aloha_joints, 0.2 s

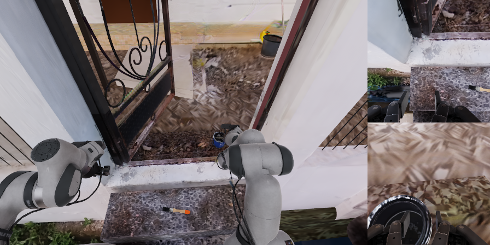R joints 4 29 -15 -127 -20 202 22, 706 -390 155, 70 -8 -71, -12 -99 0, 46. L joints 0 -64 0 -155 0 108 0, 304 310 424, 31 0 -95, 0 -100 0, 47. Camera -83 -32 1122, 70 -5 -71, -6 -100 0
[0.005, -1.121, -0.005, -2.698, -0.003, 1.887, -0.008, 0.53, 0.074, 0.513, -0.269, -2.213, -0.352, 3.524, 0.381, 0.52]

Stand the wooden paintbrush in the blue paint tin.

[0.005, -1.121, -0.005, -2.698, -0.003, 1.887, -0.008, 0.52, 0.084, 0.524, -0.276, -2.212, -0.340, 3.530, 0.368, 0.52]
